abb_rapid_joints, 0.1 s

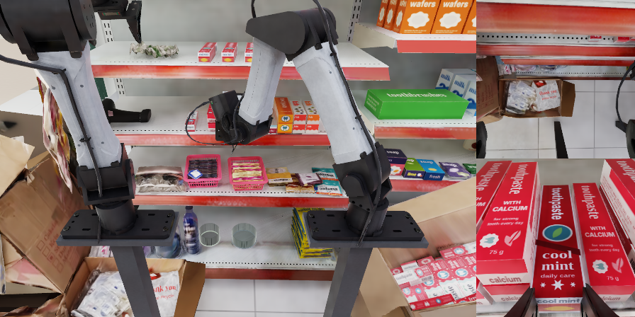R joints 45 125 50 48 42 19, 411 22 25, 94 0 -34, 0 -100 0, 32. L joints 14 78 99 -85 7 11, 275 277 305, 44 -2 -90, 2 -100 3, 98. Camera -411 -5 414, 85 2 -52, 2 -100 -1
T_ROB_R: MoveAbsJ [45.1,125.2,49.6,48.2,41.7,19.2], vmax, fine, tool0;
T_ROB_R: g_MoveTo 32.4;
T_ROB_L: MoveAbsJ [13.6,78.2,98.6,-84.9,6.9,10.5], vmax, fine, tool0;
T_ROB_L: g_MoveTo 98.2;

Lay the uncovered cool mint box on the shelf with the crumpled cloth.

T_ROB_R: MoveAbsJ [47.0,122.9,46.5,49.0,45.4,20.6], vmax, fine, tool0;
T_ROB_R: g_MoveTo 26.0;
